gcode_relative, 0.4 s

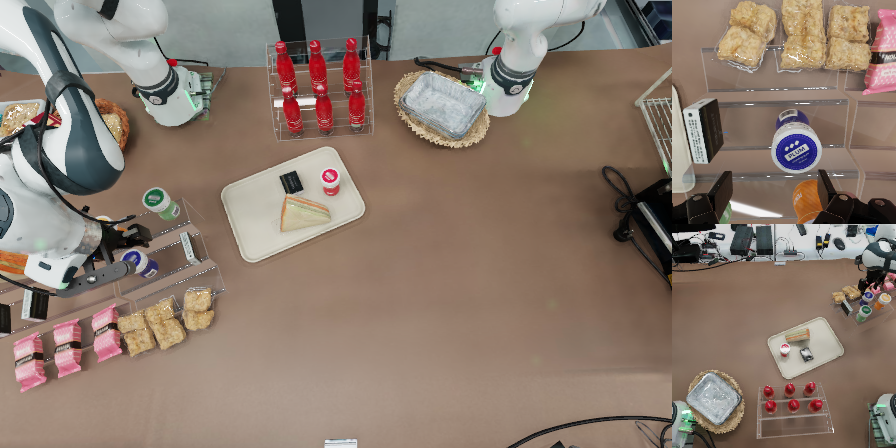R 554 61 221, -18 -9 -98, 37 -93 2, 75. Camera 818 540 949, -38 -3 -92, 4 100 -4

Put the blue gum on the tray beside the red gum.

G91 G1 X2.3 Y-6.2 Z-7.9 A-0.1 B0.1 C-0.1 S80.4
